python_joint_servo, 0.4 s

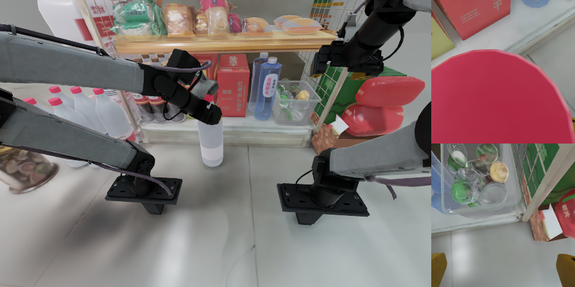R joints -10 55 64 -60 0 0, 249 -295 380, 63 -11 -77, -18 -98 -1, 88. L joints -37 57 32 -21 0 0, 236 79 253, 57 -41 -71, -59 -81 0, 76. Camera -246 1 549, 74 9 -67, 8 -100 -4
right.servo_j([-0.182, 0.962, 1.123, -1.047, 0.000, 0.002])
right.gripper.move(0.088)
left.servo_j([-0.639, 0.987, 0.558, -0.362, -0.007, -0.007])
left.gripper.move(0.076)

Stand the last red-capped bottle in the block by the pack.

right.gripper.move(0.089)
left.servo_j([-0.639, 0.959, 0.715, -0.544, -0.003, -0.001])
left.gripper.move(0.035)
